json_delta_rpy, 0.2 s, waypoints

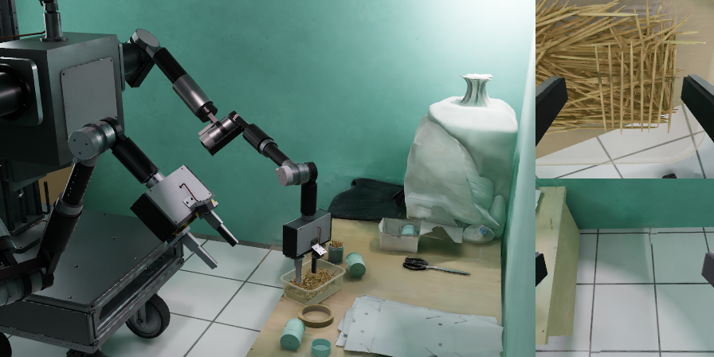R 698 -421 394, 73 0 -68, -1 -100 -2, 82. L 705 120 73, -1 0 -100, -38 -92 0, 60. Base. Camera 1122 -1363 906, -31 89 -34, 94 33 0

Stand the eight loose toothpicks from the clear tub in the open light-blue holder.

{"right": {"position": {"x": 0.2, "y": 0.0, "z": -0.2}, "rotation": {"roll": -0.1, "pitch": 0.1, "yaw": -0.1}}, "left": {"position": {"x": 0.6, "y": -1.0, "z": -6.5}, "rotation": {"roll": -0.7, "pitch": -0.6, "yaw": 0.3}, "grip": 0.72}}
